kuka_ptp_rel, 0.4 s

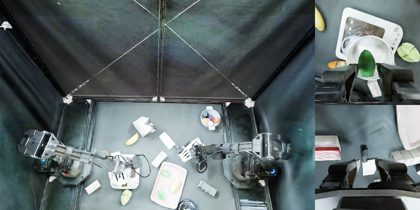R joints -11 -3 49 -26 20 -117, 99 -133 51, 23 38 -89, -65 74 15, 30. L joints -10 -7 30 4 69 -31, -38 194 129, 8 3 -100, -95 -31 -9, 31. Camera -228 13 1254, 45 -1 -89, 2 -100 1

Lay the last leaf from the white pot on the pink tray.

R: PTP_REL {A1 -1.16, A2 2.16, A3 -2.24, A4 -0.12, A5 -0.22, A6 0.27}
R: GRIP(29.6)
L: PTP_REL {A1 0.17, A2 7.74, A3 -11.23, A4 -0.98, A5 2.75, A6 6.13}
L: GRIP(29.4)
